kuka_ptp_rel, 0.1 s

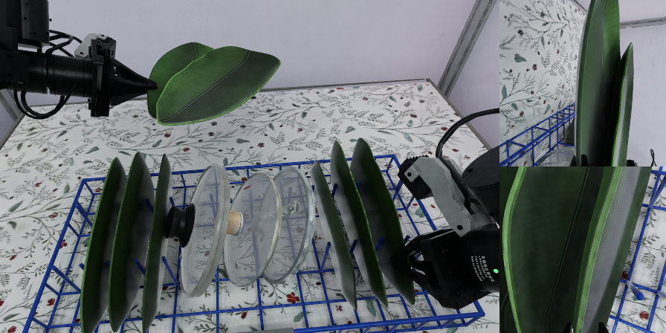R joints 46 63 40 -33 4 29, 205 -202 120, 43 35 -83, 33 -92 -21, 18. L joints -14 121 99 -16 50 -53, 500 142 207, 30 -87 -39, 2 -40 92, 2. Camera 37 -11 486, 69 -1 -73, -6 -100 -3

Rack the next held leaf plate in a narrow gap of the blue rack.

R: PTP_REL {A1 -0.38, A2 0.13, A3 0.78, A4 -1.59, A5 -0.18, A6 -0.32}
R: GRIP(20.1)
L: GRIP(0.0)
